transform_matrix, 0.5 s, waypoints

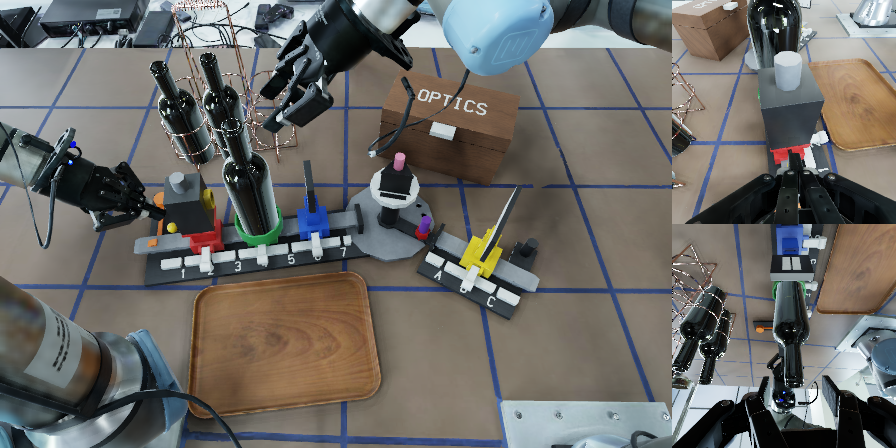R 427 100 323, -10 69 -72, -99 -16 -2, 60. L 395 320 120, 1 -71 -71, -100 -1 0, 1. Camera 4 6 702, 54 1 -84, 1 -100 -1
right matrix: 0.131 -0.986 -0.101 0.427 -0.706 -0.164 0.689 0.100 -0.696 -0.019 -0.717 0.323; gripper: 0.060
left matrix: 0.005 -1.000 0.007 0.395 -0.706 -0.009 -0.708 0.320 0.708 -0.001 -0.707 0.120; gripper: 0.001

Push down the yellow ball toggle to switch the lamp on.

right matrix: 0.130 -0.986 -0.102 0.427 -0.706 -0.164 0.689 0.100 -0.696 -0.018 -0.718 0.323
left matrix: 0.007 -1.000 0.005 0.393 -0.704 -0.009 -0.710 0.310 0.710 0.002 -0.704 0.075; gripper: 0.000
